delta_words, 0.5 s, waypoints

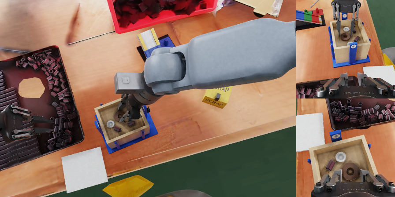R -85 747 226, -42 91 -6, -14 0 99, 36. L -268 666 170, 63 77 14, 22 -1 -97, 21. Camera 837, 0 94 35, 100 0 0

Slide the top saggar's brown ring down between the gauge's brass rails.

R right 1 up 11 away 1 tipaway 0 close 36 L left 1 tipaway 0 open 1
